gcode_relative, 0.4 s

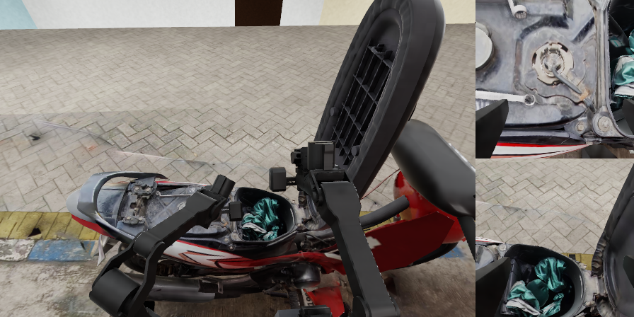R 357 -204 505, 77 3 -63, 2 -100 -2, 86. L 349 47 305, 46 0 -89, 2 -100 2, 86. Camera -79 -6 1041, 68 -4 -73, -5 -100 1

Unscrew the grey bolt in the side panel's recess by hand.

T2 G91 G1 X-66.2 Y-48.7 Z-89.6 A8.0 B4.4 C0.2 S86.0
